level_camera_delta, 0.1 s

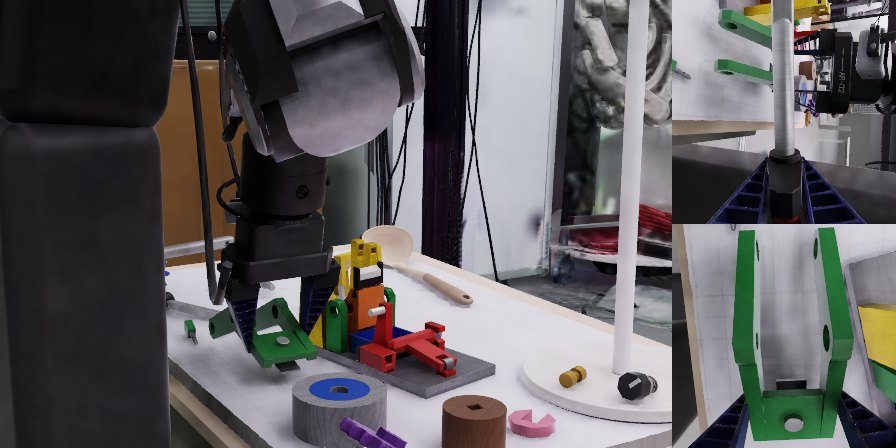R -66 344 1021, -12 97 22, 88 0 48, 64. L -234 270 1090, 80 35 -49, 24 -93 -27, 24. Camera 385, 0 21 98, 100 0 0

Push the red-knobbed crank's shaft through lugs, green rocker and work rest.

R501484501500499500459 L511503488500500500476
